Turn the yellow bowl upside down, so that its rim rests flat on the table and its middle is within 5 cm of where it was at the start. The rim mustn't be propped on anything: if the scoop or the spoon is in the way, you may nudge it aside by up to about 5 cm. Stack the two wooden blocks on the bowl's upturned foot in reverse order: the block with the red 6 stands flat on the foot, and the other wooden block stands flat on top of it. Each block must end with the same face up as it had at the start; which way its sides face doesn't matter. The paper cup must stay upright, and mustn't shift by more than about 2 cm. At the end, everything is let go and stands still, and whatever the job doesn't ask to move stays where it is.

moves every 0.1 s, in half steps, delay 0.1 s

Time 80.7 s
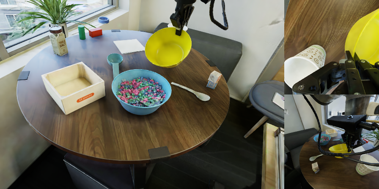C541 R539564417512598518443521421004e625485331

R462450529542478472496
R463452526544478473496
R461452525545478475496
R460454522546478478496
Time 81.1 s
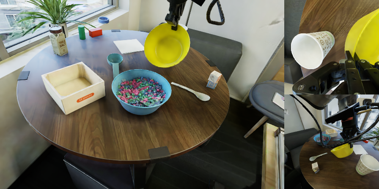C541 R534560419521590539460544420004e622486329

R458456522546476483496
R457462519547476485496
R461466516548474488496
R464468513550474490496
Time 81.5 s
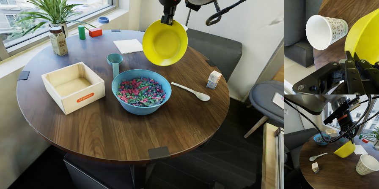C541 R528556420522577560478564426004e620486326

R466466508550474495496
R472466504549472497496
R477464499548472499496
R482464497549472501496
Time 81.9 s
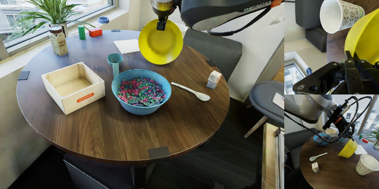C541 R522555420515559579493581441004e620485324

R484466496549472503496
R488470493548470505496
R488472493547470507496
R492474492548470509496
